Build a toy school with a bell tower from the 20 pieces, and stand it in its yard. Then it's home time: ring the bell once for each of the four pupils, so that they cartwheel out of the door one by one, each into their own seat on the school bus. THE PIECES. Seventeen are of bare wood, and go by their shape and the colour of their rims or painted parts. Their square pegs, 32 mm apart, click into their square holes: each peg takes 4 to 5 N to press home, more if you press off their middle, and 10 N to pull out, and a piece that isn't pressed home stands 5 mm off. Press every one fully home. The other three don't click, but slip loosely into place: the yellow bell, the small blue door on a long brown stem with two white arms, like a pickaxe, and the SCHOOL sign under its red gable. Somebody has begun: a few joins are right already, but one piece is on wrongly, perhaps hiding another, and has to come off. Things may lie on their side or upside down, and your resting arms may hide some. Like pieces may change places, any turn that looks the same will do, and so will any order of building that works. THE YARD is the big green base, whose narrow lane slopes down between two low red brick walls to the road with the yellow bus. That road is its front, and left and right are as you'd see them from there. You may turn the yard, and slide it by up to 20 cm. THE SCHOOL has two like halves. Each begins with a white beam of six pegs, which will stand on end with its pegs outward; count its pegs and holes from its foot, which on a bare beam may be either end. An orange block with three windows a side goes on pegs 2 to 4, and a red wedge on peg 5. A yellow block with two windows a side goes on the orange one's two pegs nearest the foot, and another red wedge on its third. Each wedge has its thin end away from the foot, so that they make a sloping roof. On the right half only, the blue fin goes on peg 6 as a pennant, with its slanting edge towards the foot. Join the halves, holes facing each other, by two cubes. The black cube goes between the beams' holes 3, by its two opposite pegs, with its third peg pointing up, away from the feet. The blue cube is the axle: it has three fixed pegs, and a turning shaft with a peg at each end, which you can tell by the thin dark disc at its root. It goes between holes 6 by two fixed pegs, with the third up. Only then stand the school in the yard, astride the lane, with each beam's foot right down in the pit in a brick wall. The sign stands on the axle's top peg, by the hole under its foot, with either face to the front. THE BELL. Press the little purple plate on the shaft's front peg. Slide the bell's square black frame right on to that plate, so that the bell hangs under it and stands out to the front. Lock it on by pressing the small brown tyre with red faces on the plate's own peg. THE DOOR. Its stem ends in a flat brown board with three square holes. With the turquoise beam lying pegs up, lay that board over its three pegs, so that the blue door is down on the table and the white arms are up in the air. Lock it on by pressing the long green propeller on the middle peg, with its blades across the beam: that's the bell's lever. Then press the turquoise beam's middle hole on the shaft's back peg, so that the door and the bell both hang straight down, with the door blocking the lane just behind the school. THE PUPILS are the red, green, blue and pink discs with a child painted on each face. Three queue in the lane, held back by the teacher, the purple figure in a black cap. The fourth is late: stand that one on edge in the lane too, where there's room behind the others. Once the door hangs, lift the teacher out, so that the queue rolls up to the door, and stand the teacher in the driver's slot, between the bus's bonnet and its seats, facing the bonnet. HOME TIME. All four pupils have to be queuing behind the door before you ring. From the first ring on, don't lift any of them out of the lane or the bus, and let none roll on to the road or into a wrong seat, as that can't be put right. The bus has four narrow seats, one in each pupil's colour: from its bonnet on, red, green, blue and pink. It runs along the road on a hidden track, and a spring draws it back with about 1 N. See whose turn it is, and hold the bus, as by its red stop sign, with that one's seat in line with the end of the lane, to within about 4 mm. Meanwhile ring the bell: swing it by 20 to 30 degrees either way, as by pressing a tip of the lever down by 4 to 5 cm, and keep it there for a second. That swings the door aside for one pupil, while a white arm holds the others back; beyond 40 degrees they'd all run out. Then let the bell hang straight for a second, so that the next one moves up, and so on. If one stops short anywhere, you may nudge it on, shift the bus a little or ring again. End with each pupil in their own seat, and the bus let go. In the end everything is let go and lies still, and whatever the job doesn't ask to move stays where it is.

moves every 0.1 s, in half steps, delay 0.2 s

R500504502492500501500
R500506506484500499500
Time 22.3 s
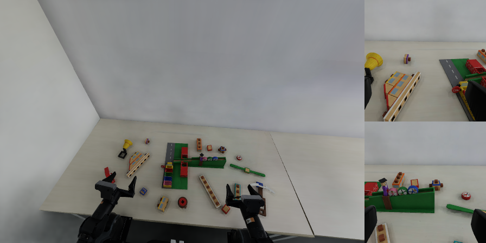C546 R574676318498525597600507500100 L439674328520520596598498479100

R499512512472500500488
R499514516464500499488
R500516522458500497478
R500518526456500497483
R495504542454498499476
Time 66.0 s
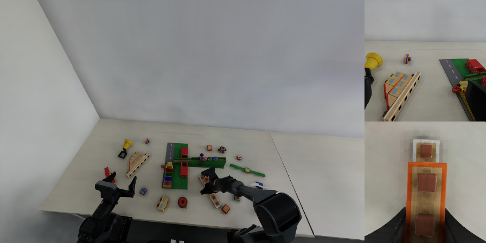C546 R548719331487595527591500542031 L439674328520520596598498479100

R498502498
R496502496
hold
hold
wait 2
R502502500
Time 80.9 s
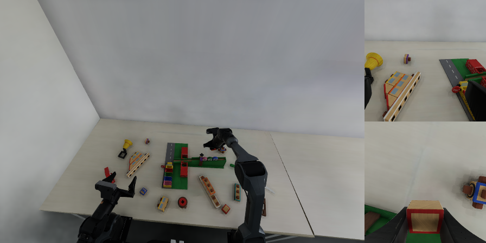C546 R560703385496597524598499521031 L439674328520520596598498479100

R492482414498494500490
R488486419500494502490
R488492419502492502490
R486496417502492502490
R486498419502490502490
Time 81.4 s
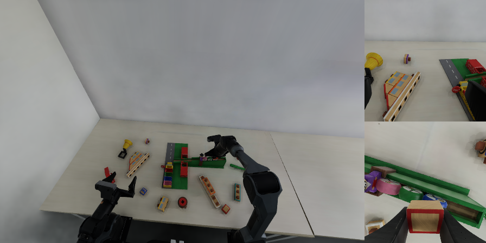C546 R559699366495598521597499524031 L439674328520520596598498479100

R486504419502490502490
R486508417502490502490
R486512419504490502490
R488514419504490504490
R492518418504490504490
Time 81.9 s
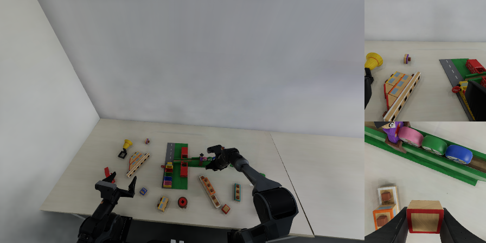C546 R556700348494598521595499531031 L439674328520520596598498479100

R494520420502490504490
R496522420502490502490
R498524420502490502490
R500526420504490502490
R501532430502492502490
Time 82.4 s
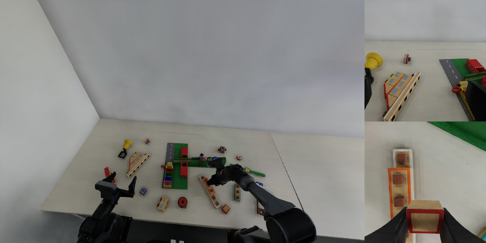C546 R556704331492597523593499537031 L439674328520520596598498479100

R500534442502494502490
R501530456
R499526464502498502490
R498518476
R495518486
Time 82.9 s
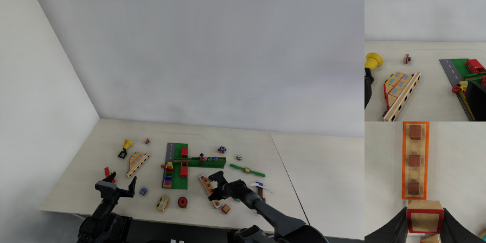C546 R556710318491597523591499542030 L439674328520520596598498479100

R494518494
R494520496
R496522496
R496524496
R496524496
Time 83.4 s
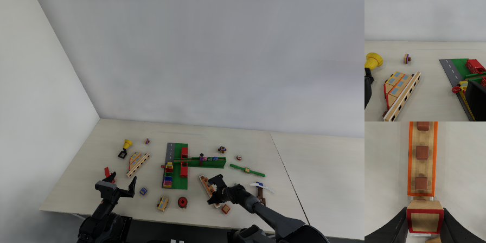C546 R555713317489596525591499542030 L439674328520520596598498479100

R498522494
R500516494
R502510496
R502508496
R502508496
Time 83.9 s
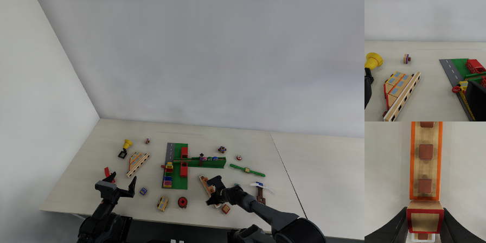C546 R554716317489596525591499542030 L439674328520520596598498479100

R502508496
R502506496
R502502496
hold
hold
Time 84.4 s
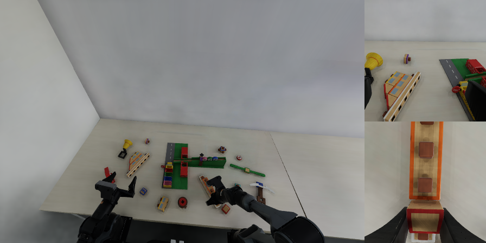C546 R554716317490597524591499542030 L439674328520520596598498479100

hold
R500502500
R498504502
R496506502
R494506504
R496502504
R498500504
hold
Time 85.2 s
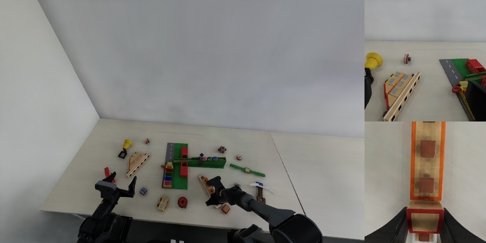C546 R554718317490597523591499542030 L439674328520520596598498479100

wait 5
R498500504
R498500506
R498500506
R498498504
hold
hold
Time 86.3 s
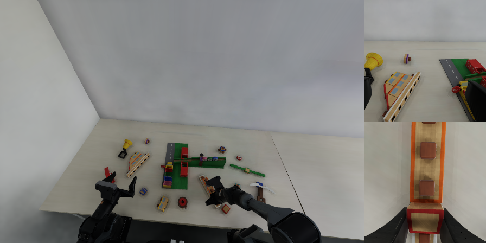C546 R554718317490597523591499542030 L439674328520520596598498479100

hold
R498500502
R500502502
R500504502
R500506500
R500506500
R500506500
R500508498
R502510498
